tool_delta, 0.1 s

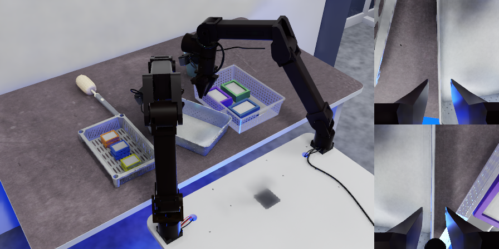R 57 854 1200, -9 98 -17, 51 19 84, 27. L -49 847 1026, 12 98 16, 53 -19 83, 26. Camera 955, 0 64 77, 100 0 0

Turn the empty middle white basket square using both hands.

R500500500500500500499 L500500500500500500500
